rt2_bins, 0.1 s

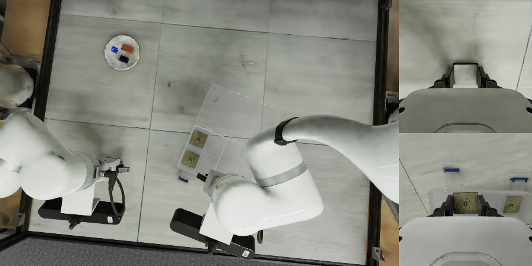R -197 -54 53, 0 0 -100, 26 97 0, 40. L -186 249 12, 0 0 -100, 0 -100 0, 40. Camera -123 13 708, 7 1 -100, 10 -100 0

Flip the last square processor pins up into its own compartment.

0 133 128 125 128 127 127 171 128 128 128 128 128 128 170
